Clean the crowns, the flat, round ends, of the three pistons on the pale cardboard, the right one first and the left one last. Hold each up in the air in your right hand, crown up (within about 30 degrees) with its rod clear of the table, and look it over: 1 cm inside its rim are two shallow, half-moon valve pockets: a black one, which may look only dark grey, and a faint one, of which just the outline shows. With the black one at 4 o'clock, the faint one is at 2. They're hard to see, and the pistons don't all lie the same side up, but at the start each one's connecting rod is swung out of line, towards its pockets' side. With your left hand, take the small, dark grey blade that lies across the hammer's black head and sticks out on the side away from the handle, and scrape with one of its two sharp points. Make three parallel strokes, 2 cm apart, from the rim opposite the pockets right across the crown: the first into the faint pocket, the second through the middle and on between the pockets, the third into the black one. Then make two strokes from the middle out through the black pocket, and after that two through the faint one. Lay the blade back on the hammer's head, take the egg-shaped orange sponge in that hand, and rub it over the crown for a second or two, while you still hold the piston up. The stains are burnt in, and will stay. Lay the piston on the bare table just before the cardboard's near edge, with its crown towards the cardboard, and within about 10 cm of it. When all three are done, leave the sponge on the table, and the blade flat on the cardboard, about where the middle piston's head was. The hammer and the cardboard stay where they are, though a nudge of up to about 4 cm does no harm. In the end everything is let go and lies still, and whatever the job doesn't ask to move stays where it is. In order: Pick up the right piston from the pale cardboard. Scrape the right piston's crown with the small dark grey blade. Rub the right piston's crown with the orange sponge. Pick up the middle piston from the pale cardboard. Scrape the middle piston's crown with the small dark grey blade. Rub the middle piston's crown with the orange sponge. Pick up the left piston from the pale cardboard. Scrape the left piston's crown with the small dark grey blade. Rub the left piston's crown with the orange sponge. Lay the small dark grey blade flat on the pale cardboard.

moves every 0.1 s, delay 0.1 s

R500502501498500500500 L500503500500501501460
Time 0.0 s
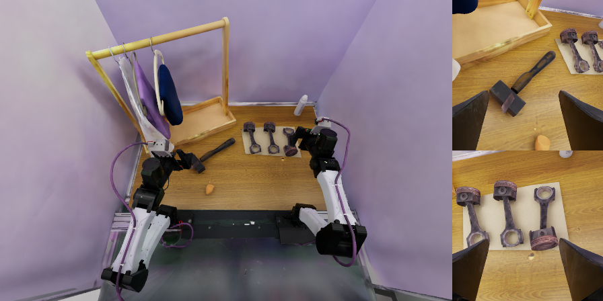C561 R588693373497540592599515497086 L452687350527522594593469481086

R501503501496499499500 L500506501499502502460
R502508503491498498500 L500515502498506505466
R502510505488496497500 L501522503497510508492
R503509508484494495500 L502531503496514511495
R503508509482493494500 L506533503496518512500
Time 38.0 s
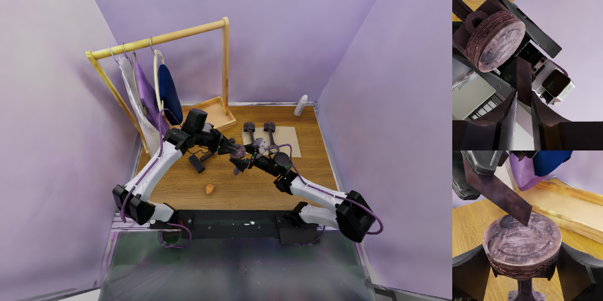C561 R509687348412491547547500588071 L511670344584553513537428559016

L504502514
L504503515
L504503514
L504502513
L505503513
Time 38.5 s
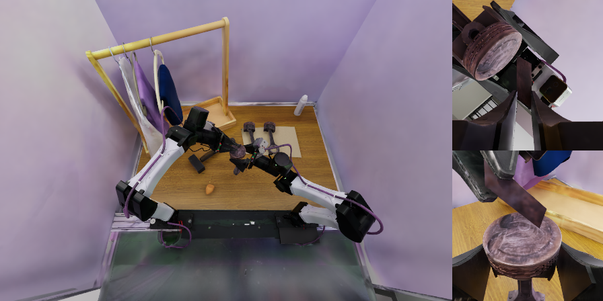C561 R509687348412491547547500588071 L512671346584553512537428559016

L504502511
L504501510
L503499509
L503498508
L503498508
L503498508
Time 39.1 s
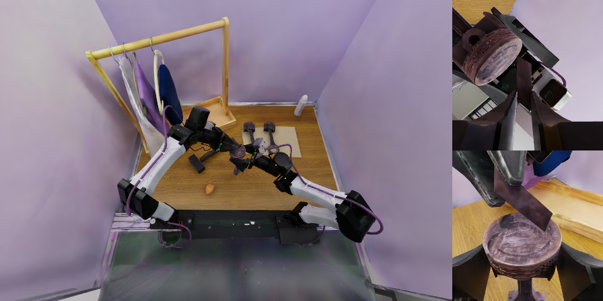C561 R509687348412491547547500588071 L513672347584554512538429559016

L502499507
L501499505
L501498502
hold
hold
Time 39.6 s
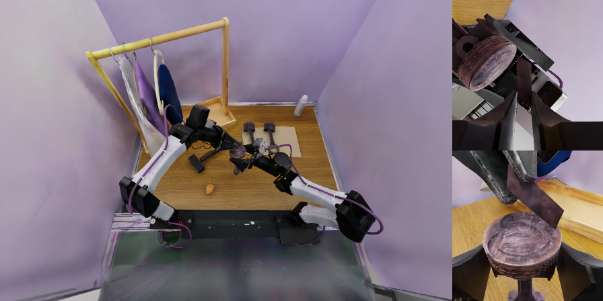C561 R509687348412491547547500588071 L513671349585552511536428559016

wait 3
L499511499
L498520498500501500490
L495520493
L490517486
R500496500 L486509480
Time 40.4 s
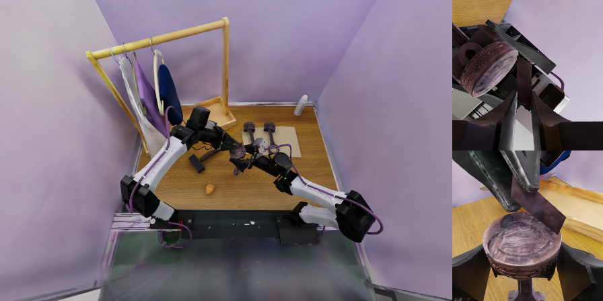C561 R509688348412492547547501588071 L514674350586550511536427558016

R500494500 L482507475
R501494501 L481507473
R501495501 L481507473
R501495501 L481508472497500502490
R501495501 L481509472497500502490
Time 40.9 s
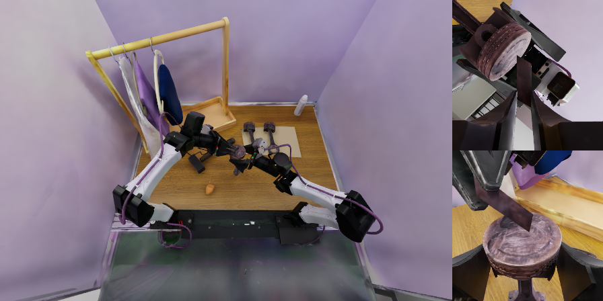C561 R509688348412492547547501588071 L509674343586549512535425556016

R501496501 L485504478497500502490
R501496501 L489498485497500502490
R501496501 L493492492497500502490
R501496501 L495486497497500502490
R501496501 L497487504
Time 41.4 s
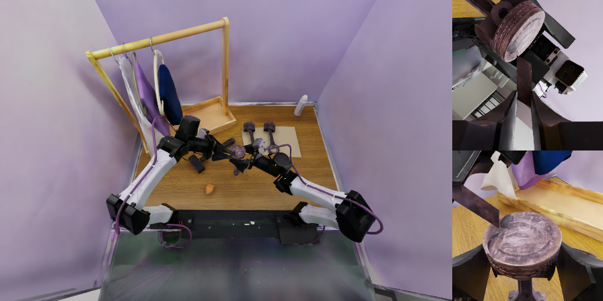C561 R509688348412492547547500588071 L506672339586550512535426557016

R501496501 L499496509497501502490
R500496501 L501508515496501503490
R500496501 L501511517496501503490
R500496501 L502508516497501502490
R500496501 L500504510
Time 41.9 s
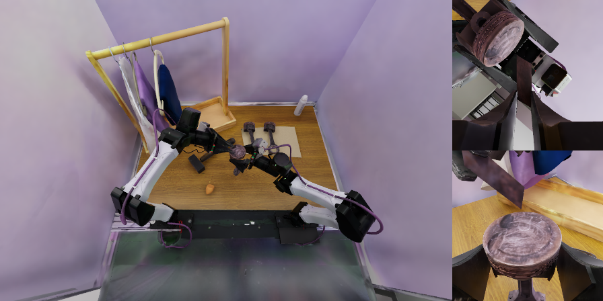C561 R509688348412492547547500588071 L507669345586550512535426558016

R500496500 L500502506
R499496500 L500503504
R500496500 L500504505
R500496500 L501505506
R500496501 L501505505
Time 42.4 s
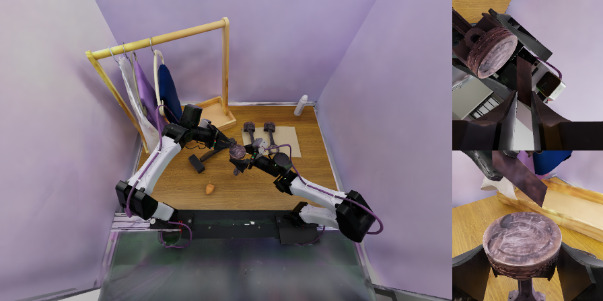C561 R509688348412492547547500588071 L508670349586550511536426558016

R500496500 L501505504
R500496500 L501505503
R500496500 L501503502
R500496500 L500502501
R500496500
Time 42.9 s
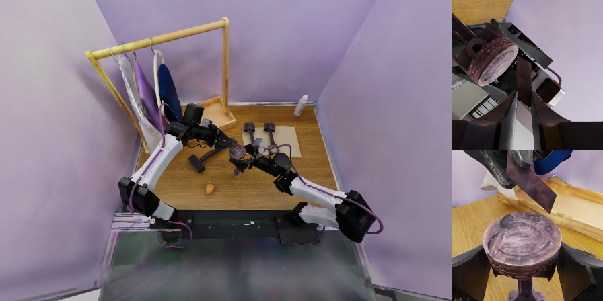C561 R509688348412492547547500588071 L508672351585551511536428559016

R500497500
R500497501
R500496501
R500497500
R499497500
R500497500
R500497500
R500497501
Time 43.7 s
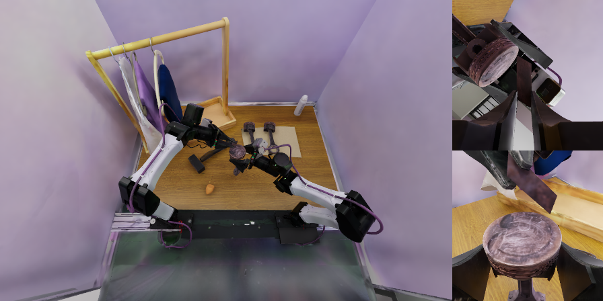C561 R509688348412492547547500588071 L508672351585551510536427558016

R500497500
R500497500
R500497500 L500510498499499500490
R500497500 L500521497499498501490
R500497500 L497521493
R500497500 L493514487498498501490
R500494501 L490507483498498502490
R500493500 L488507480496498502490
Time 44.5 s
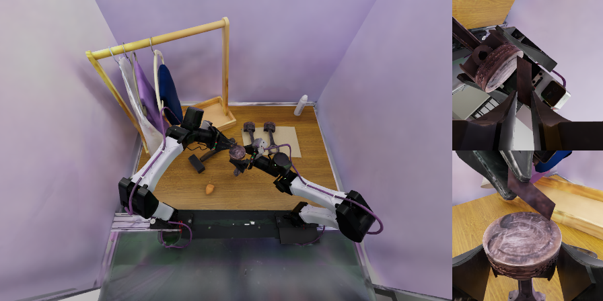C561 R509689348412493547547501588071 L508675350586550512535426557016

R500494500 L486507479496498502490
R499494500 L485508479496498503490
R500495501 L485508478495499503490
R500495501 L486509478495499503490
R500496501 L489504483496499503490
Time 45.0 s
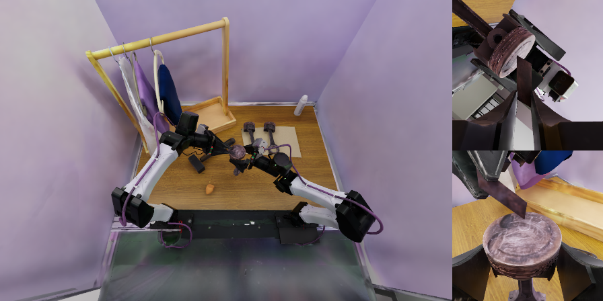C561 R509688348412492547547500588071 L504675345586549513535425557016

R500496500 L491498487496500502490
R500496501 L494492492496500502490
R500497501 L496486496496500502490
R500497501 L504486497497500502490
R500497500 L511493498497500502490
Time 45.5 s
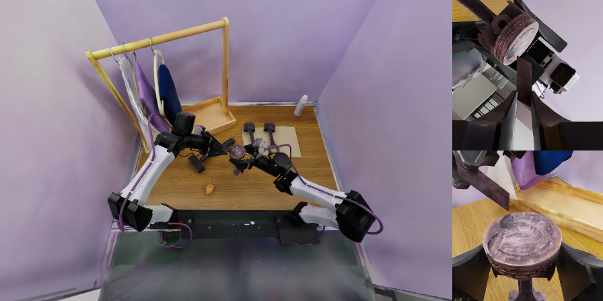C561 R509688348412492547547500588071 L502671343586550513534425557016

R500498501 L511504497495500502490
R500498500 L512508498494499503490
R500498500 L512508500496499503490
L513507502497498503490
L513506504498498502490
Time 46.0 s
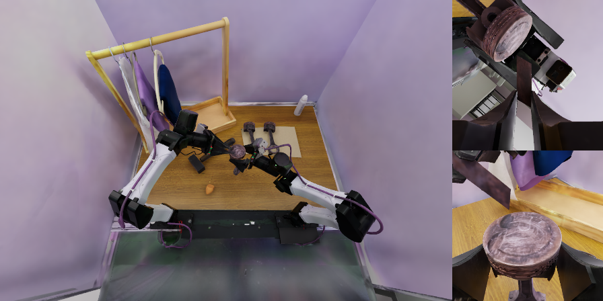C561 R509687348412492547547500588071 L505670342586550511535427558016

L513505505499497502490
L511506506499497502490
L510507507499497502490
L507507506499497502490
L506507505499498502490
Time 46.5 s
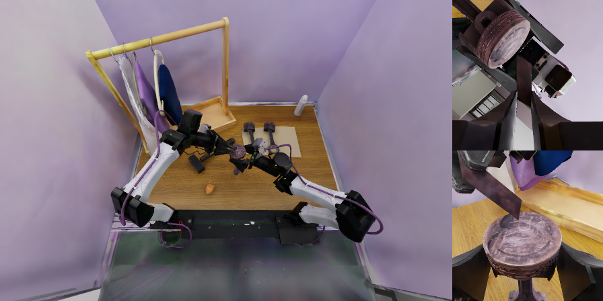C561 R509687348412492547547500588071 L508671343586550511535427558016

L505506502499498502490
L504506502499498502490
L504506501498498503490
L504507501498498503490
L503506501498498503490
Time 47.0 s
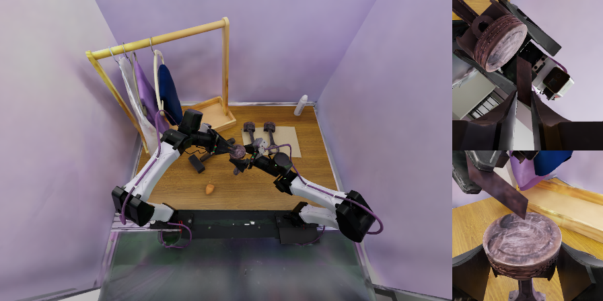C561 R509687348412492547547500588071 L508671344586550512535427558016

L502505501
L500503501
hold
hold
hold
